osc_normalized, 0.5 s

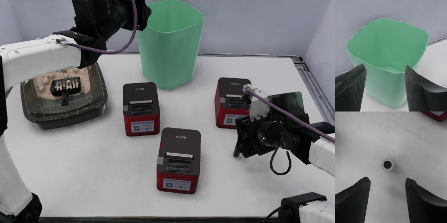R 227 -233 86, 65 28 -70, 39 -92 0, 47. L 482 63 348, 89 -45 8, -45 -89 0, 47. Camera -243 3 699, 69 -2 -72, -1 -100 2

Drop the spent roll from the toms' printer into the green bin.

[0.114, 0.042, -0.241, 0.000, 0.008, -0.004, -0.03, 0.000, -0.003, 0.001, 0.000, 0.000, 0.000, -0.02]
